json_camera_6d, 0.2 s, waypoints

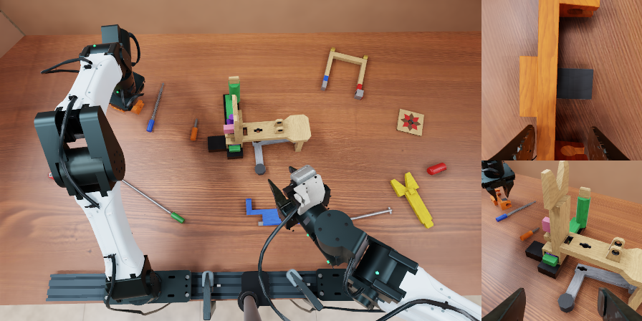R 87 37 618, -48 -66 58, 86 -48 16, 51. L -319 -171 843, -25 17 96, 38 -89 25, 38. Camera 787, 0 -31 -95
{"right": {"position": [0.087, 0.037, 0.618], "rotation": [-0.174, -0.570, -0.803, 0.861, -0.484, 0.157], "gripper": 0.051}, "left": {"position": [-0.319, -0.171, 0.843], "rotation": [-0.891, -0.426, -0.155, 0.382, -0.889, 0.252], "gripper": 0.038}}

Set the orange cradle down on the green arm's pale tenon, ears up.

{"right": {"position": [0.087, 0.036, 0.618], "rotation": [-0.173, -0.570, -0.804, 0.861, -0.484, 0.158], "gripper": 0.052}, "left": {"position": [-0.319, -0.158, 0.849], "rotation": [-0.890, -0.436, -0.131, 0.390, -0.878, 0.278], "gripper": 0.038}}
